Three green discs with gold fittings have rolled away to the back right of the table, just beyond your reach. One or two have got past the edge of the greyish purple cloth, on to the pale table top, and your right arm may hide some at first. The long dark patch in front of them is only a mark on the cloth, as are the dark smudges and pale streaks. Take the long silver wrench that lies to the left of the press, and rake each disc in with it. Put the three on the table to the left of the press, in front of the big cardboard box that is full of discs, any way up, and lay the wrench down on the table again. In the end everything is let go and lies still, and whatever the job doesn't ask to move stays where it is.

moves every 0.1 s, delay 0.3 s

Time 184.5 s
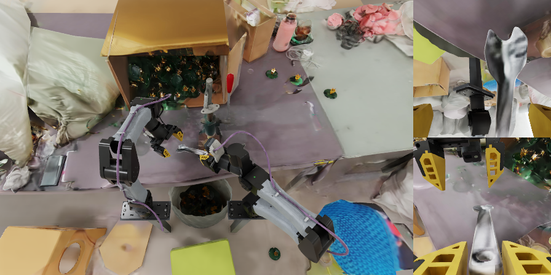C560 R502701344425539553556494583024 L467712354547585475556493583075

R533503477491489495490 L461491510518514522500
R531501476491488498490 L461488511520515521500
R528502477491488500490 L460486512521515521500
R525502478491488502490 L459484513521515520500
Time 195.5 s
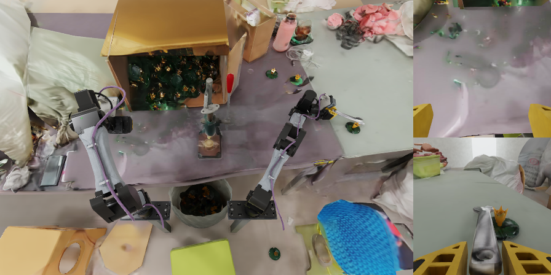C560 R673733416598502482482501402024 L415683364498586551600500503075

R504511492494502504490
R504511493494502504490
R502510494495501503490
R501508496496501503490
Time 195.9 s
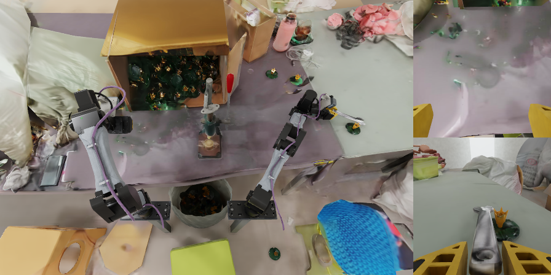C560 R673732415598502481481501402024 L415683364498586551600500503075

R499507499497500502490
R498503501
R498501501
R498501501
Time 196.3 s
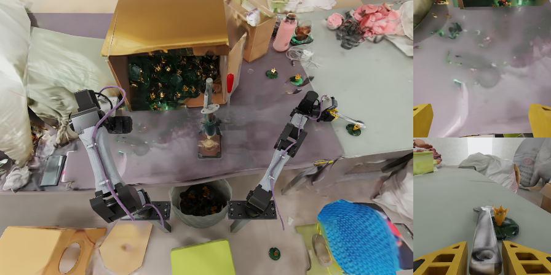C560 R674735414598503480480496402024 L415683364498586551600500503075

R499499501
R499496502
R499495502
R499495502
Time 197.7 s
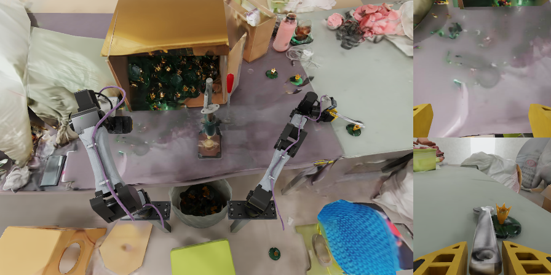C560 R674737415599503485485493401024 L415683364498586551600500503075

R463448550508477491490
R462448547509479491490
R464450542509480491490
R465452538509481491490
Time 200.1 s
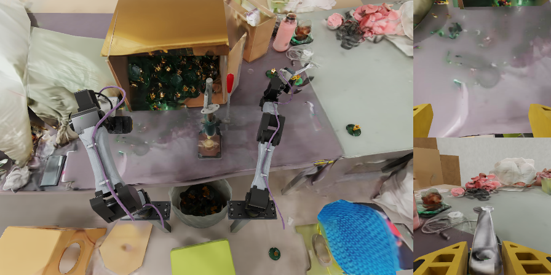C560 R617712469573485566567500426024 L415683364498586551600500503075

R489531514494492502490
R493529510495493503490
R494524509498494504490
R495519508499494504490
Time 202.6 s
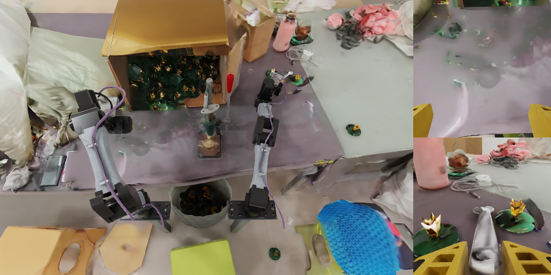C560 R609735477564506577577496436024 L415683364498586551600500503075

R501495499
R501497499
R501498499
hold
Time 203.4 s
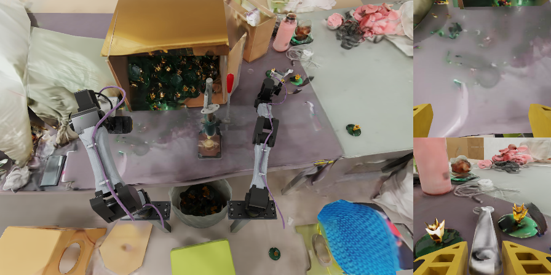C560 R609733477563503577578497437024 L415683364498586551600500503075

R522505485498512502490
R525505481498515502490
R530505477497517502490
R532505474497519501490
R532506472497520501490
R531506471497521502490
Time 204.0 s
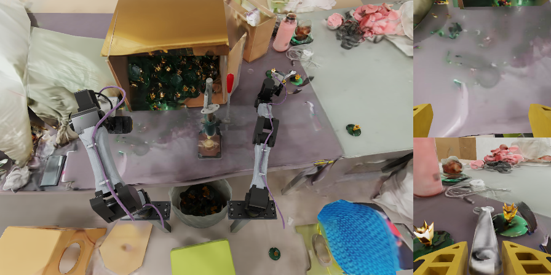C560 R613733474570503571571498430024 L415683364498586551600500503075

R529506470497521502490
R527506470497521502490
R525506469497521502490
R524507468496521502490
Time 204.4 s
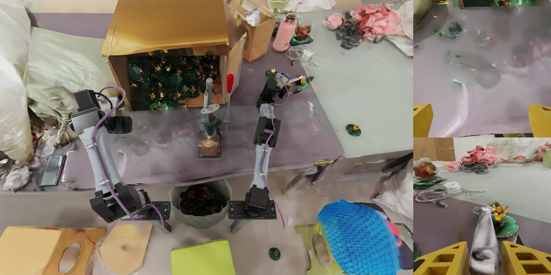C560 R621733468581503558559498419024 L415683364498586551600500503075

R523507467496521502490
R522507466496522502490
R521507465496522502490
R519508464495522502490
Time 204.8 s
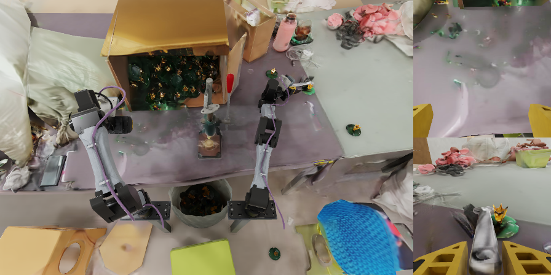C560 R627733461590502544544499410024 L415683364498586551600500503075

R515508472495517502490
R512508473494516502490
R510508475494515502490
R509508476494514502490
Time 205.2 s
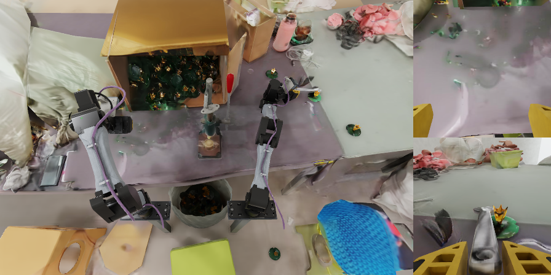C560 R631732453596502527527501404024 L415683364498586551600500503075

R508508481493511502490
R508509482493510502490
R507509482493510502490
R507509482493510502490
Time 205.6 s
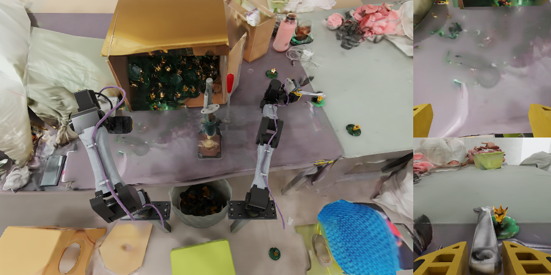C560 R633732448598501517517502402024 L415683364498586551600500503075

R507509482493510502490
R507509482493510502490
R507509483493509503490
R506509486493507503490
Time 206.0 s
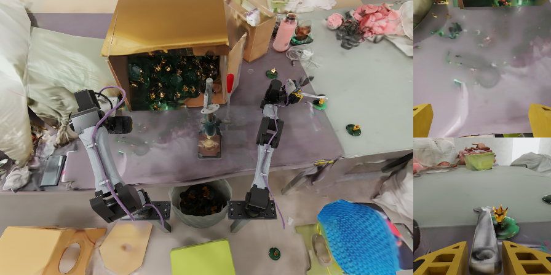C560 R634732445599501510510502401024 L415683364498586551600500503075

R505509489493506503490
R504509491492504503490
R503509492491504503490
R503509493491503503490
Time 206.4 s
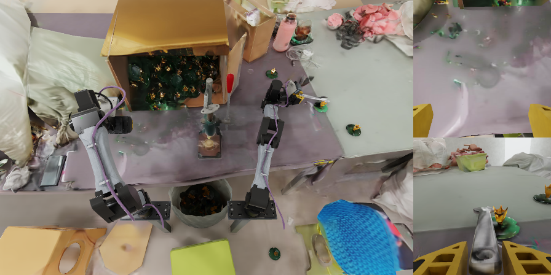C560 R635732443600501507507504400024 L415683364498586551600500503075

R503509493491503503490
R503509494490503503490
R502509495491502503490
R501507496492502502490
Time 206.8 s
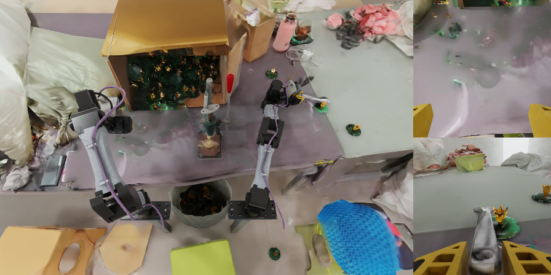C560 R635732443600501505505504400024 L415683364498586551600500503075

R500505498494501502490
R499503499495500501490
R499501500497500501490
hold
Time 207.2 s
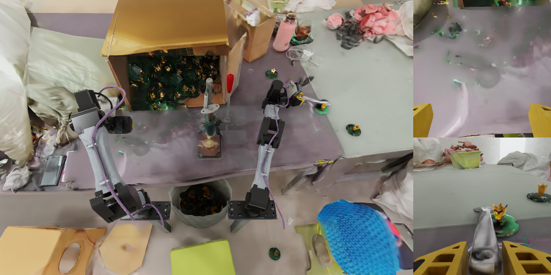C560 R636734441600503503503498400024 L415683364498586551600500503075

R499496501
R500495501
R500495501
R500495501
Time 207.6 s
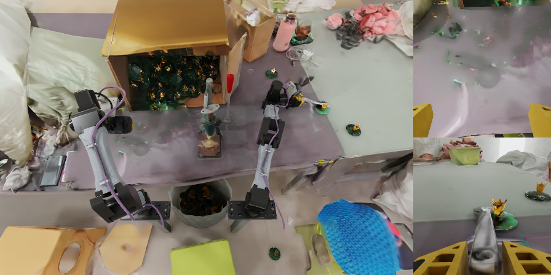C560 R636736441600504503503495400024 L415683364498586551600500503075

R500495501
R500495501
R499490506501496498490
R498484511501493497490
R493475521502486495490
R488467530503480493490
R479463536504476492490
R473458538507473491490
R462460539508472492490
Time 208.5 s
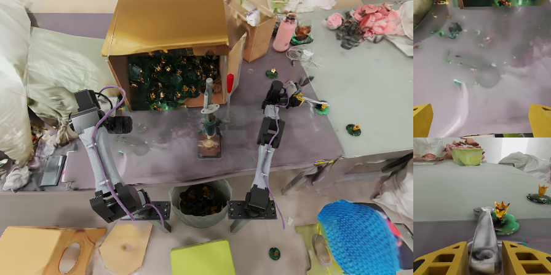C560 R636735443600503508508492401024 L415683364498586551600500503075

R454462540509471492490
R450465540510471493490
R450466539510471493490
R451467536511472493490
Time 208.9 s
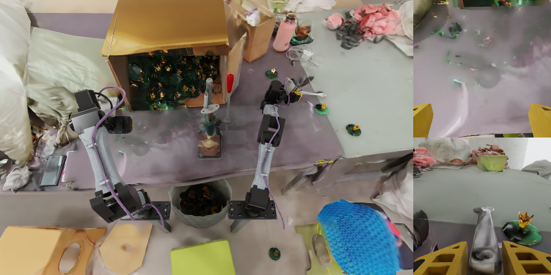C560 R629729450596500528528492404024 L415683364498586551600500503075

R453465534511472493490
R453463532512472493490
R451460532512472493490
R449457532513472493490
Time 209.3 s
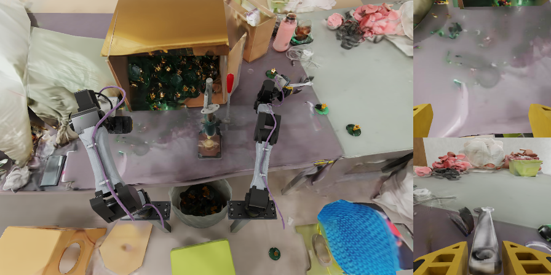C560 R616728459587499549549493413024 L415683364498586551600500503075

R447456532514471493490
R445455531514471493490
R445455530515471493490
R445454529515471494490
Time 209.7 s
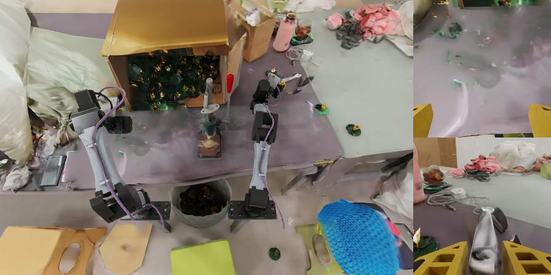C560 R605726467574498567566494426024 L415683364498586551600500503075

R445451529516472494490
R448453528516473495490
R450457527515475496490
R461474520511480497490
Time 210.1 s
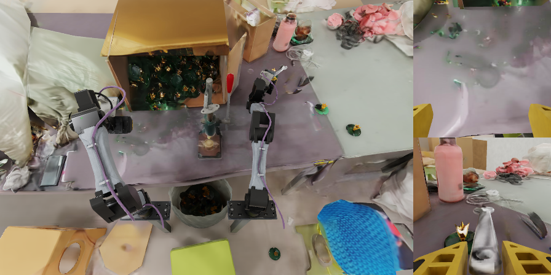C560 R593725475558496582581494442024 L415683364498586551600500503075

R470495514506485499490
R479516509501489501490
R485528507498492502490
R487532506498493503490
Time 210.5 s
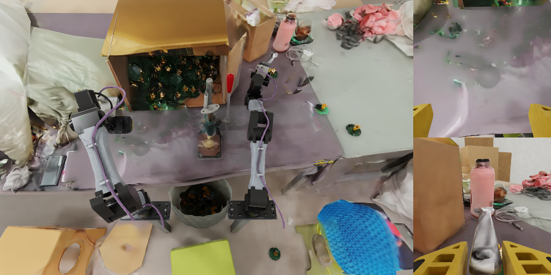C560 R584715481544489589589497455024 L415683364498586551600500503075

R488534506498493503490
R487535506498493503490
R488531506500494502490
R488527506501494501490
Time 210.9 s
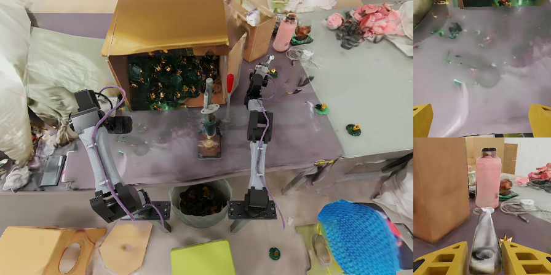C560 R583720481543497590590496457024 L415683364498586551600500503075

R488522506502494501490
R488517506503494501490
R488513506504494501490
R489512506505494501490
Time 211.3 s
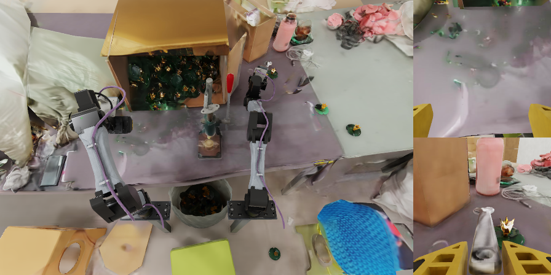C560 R583728481543505590590495457024 L415683364498586551600500503075

R489514506505494501490
R489516506505494501490
R489514506505494501490
R489512505505495500490
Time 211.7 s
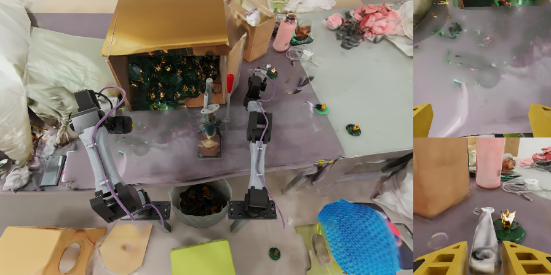C560 R583730481542507590591495458024 L415683364498586551600500503075

R489508505506495500490
R490505505507495500490
R490504505507495500490
R490504505507495500490
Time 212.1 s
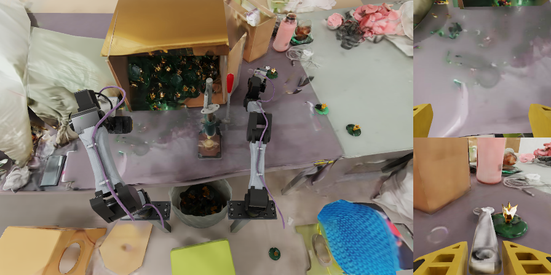C560 R583732481542510590591495458024 L415683364498586551600500503075

R491503505507495500490
R491501503506496500490
R493499502505497500490
R494498501504498500490
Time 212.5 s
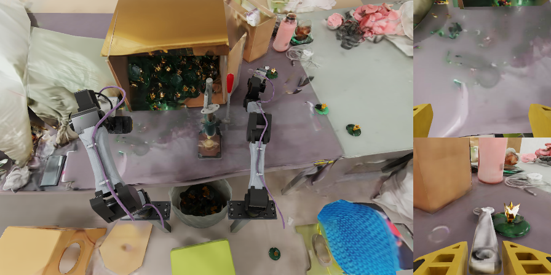C560 R582734482541508591591496459024 L415683364498586551600500503075

R495497501503499499490
R497496500
R500495500
R502495500
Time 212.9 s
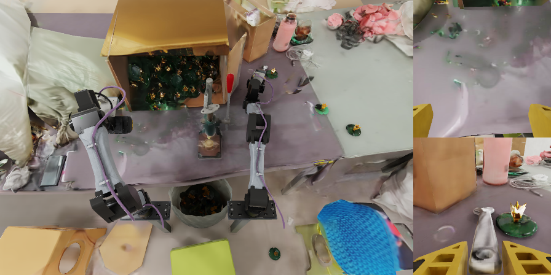C560 R580735483538505592592497462024 L415683364498586551600500503075

R504495499
R505495499
R504496499
R504497499
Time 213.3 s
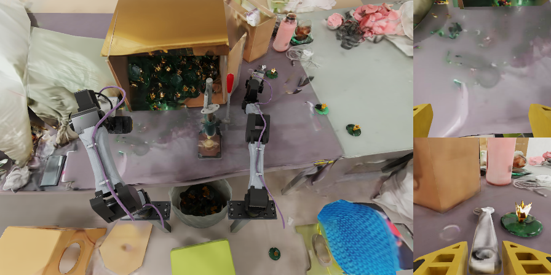C560 R579735483537505593593498463024 L415683364498586551600500503075

R504497499
R504498499
R503499499
R502499500
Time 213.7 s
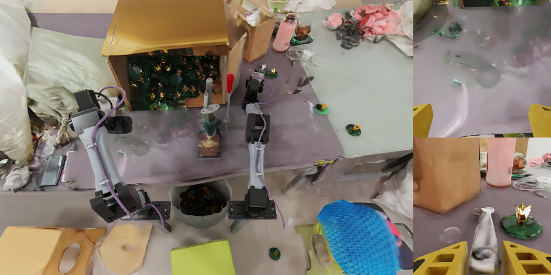C560 R579734483537504593593498463024 L415683364498586551600500503075

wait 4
R511500496499505500490
R522502493499509501490
R528502490499513501490
R532502487499515501490
R537502484499518501490
R538502482499519501490
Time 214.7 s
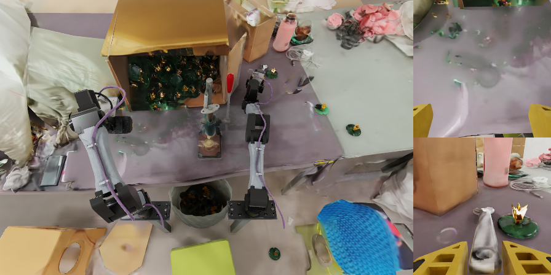C560 R581734482541504591591498459024 L415683364498586551600500503075

R537502481499520501490
R536502479499520501490
R534502478499520501490
R533502477499520501490
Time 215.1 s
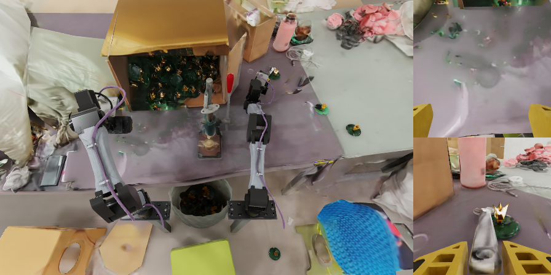C560 R592734478557503582582497443024 L416683364498586551600500503075

R531502475499521501490
R530502474499521501490
R529502472499522501490
R529502471499522501490
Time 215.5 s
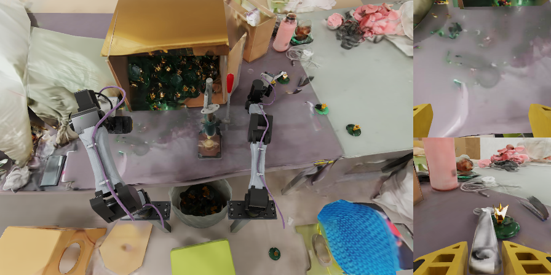C560 R599734473570503572572497431024 L415683364498586551600500503075

R528503470499522502490
R527503469499522502490
R521503476499516502490
R518503477499515502490
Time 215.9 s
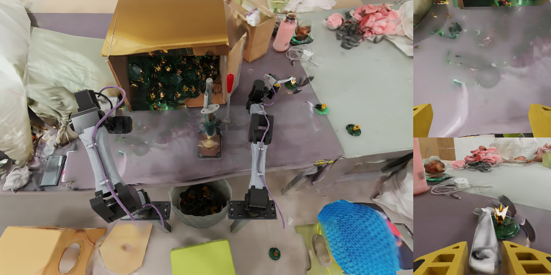C560 R607733465583502555555496417024 L415683364498586551600500503075

R515504479499514502490
R514504479499514502490
R511504484499511502490
R511504485499509502490
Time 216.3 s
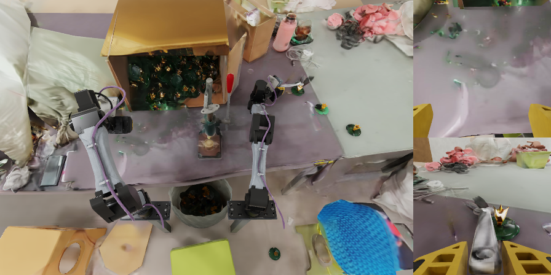C560 R611733460590502544545497411024 L415683364498586551600500503075

R510504486498508501490
R510504486498508501490
R510506486497509502490
R510507486496509502490
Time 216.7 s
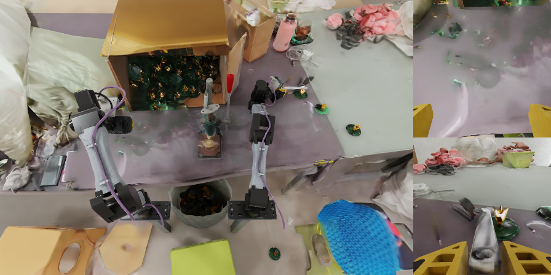C560 R613733457593501537537498407024 L415683364498586551600500503075

R510508486496508502490
R508508489496506502490
R507508492495504502490
R505508494496503502490
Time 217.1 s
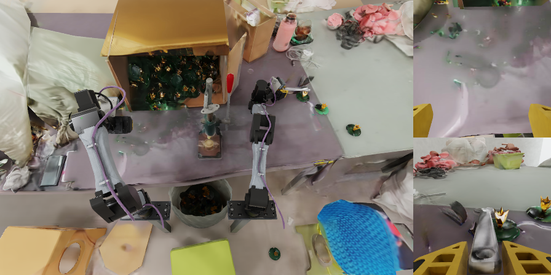C560 R614732454595500531531499405024 L415683364498586551600500503075

R504508496496502502490
R504508496496502502490
R504508496496502502490
R503508497495502502490
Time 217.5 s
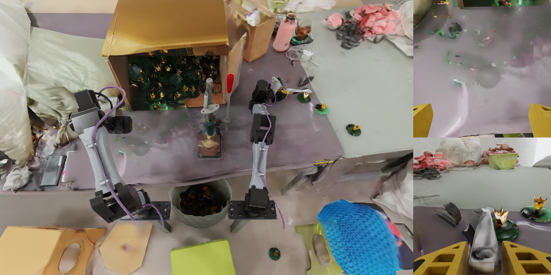C560 R615732453596500528528499404024 L415683364498586551600500503075

R503508497494501502490
R502507498494501501490
R500505499496500501490
R499503500497500501490
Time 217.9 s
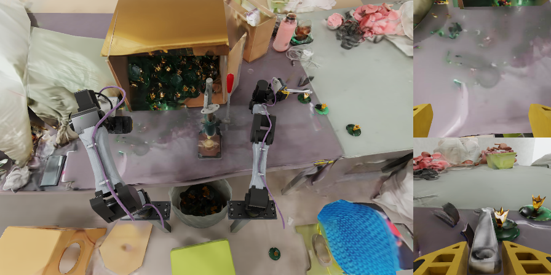C560 R616733452596502527527499404024 L415683364498586551600500503075

hold
hold
R499498500
R499497500
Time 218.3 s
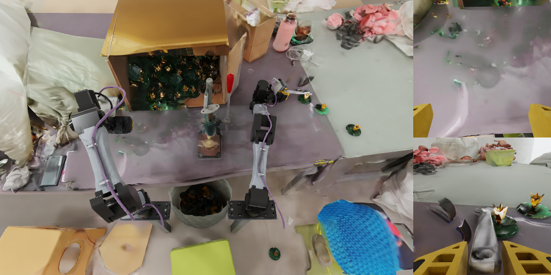C560 R616735452596503527527496404024 L415683364498586551600500503075

R499497500
R499497500
R499497500
R499497500
R499497500
R497499507500495500490
R495502514500490501490
R493507518498487504490
R491513520497485507490
R491513518496486507490
R491518515493487509490
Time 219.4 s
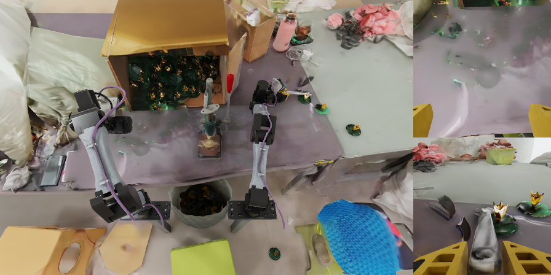C560 R616735453596504529529497404024 L415683364498586551600500503075

R491523512492489511490
R491527510491489511490
R491530509490489512490
R491533509490489510490
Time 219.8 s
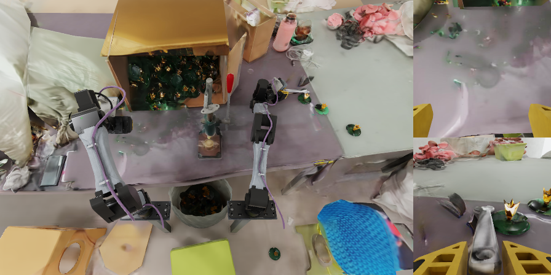C560 R615735455594508533534500406024 L415683364498586551600500503075

R491536508489489511490
R490539508488489511490
R489540508487489512490
R490538508488489511490
